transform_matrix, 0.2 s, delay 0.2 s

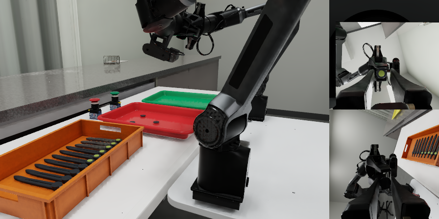R 187 -17 317, 15 98 -12, 30 -17 -94, 20. L 187 18 314, 9 -98 -17, 95 3 30, 31. Camera -89 745 293, 39 -88 -27, -91 -41 0
right matrix: 0.940 0.305 0.151 0.187 -0.104 -0.166 0.981 -0.017 0.324 -0.938 -0.124 0.317; gripper: 0.020
left matrix: 0.293 0.952 0.088 0.187 0.188 0.033 -0.982 0.018 -0.937 0.305 -0.169 0.314; gripper: 0.031

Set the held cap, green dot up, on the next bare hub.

right gripper: 0.014
left matrix: 0.296 0.951 0.089 0.187 0.188 0.033 -0.982 0.011 -0.937 0.307 -0.169 0.315; gripper: 0.032
